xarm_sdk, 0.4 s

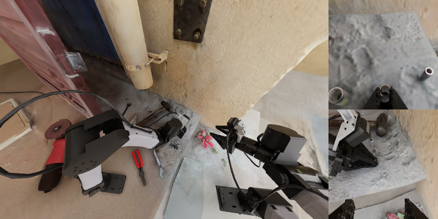R 245 -199 428, 60 68 -42, 75 -67 -1, 49. L 330 -67 314, 67 -54 -52, -63 -78 -1, 10. Camera 55 1 849, 58 10 -81, 10 -99 -5
right.set_servo_cartesian([245.0, -199.0, 428.1, -178.6, -65.0, 47.0])
right.set_gripper_position(444)
left.set_servo_cartesian([330.0, -66.8, 313.8, -178.6, -59.0, -40.3])
left.set_gripper_position(88)

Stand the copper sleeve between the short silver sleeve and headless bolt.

right.set_servo_cartesian([244.9, -199.0, 428.1, -179.0, -65.1, 47.3])
right.set_gripper_position(451)
left.set_servo_cartesian([331.5, -66.8, 301.1, -178.7, -58.5, -39.8])
left.set_gripper_position(50)
